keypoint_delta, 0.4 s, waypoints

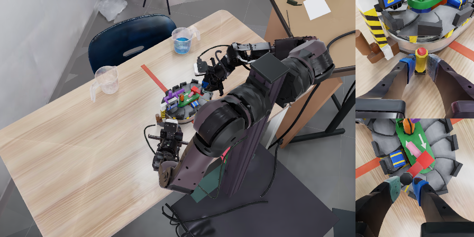R 96 984 749, -50 87 -6, -15 -1 99, 14. L -11 1071 642, 20 34 92, 98 0 -21, 14. Camera 1105, 0 85 53, 100 0 0

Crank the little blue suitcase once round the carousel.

R489500495498500510501500481 L500500500486500503514500497
